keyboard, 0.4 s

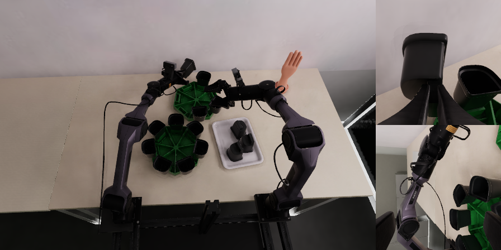R 91 744 572, -92 37 16, 38 93 3, 94. L -29 888 836, 60 30 74, 80 -15 -58, 11. Camera 1010, -1 86 50, 100 1 0

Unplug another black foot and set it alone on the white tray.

L> a19 r34 s50 k1 e7 j1 x11
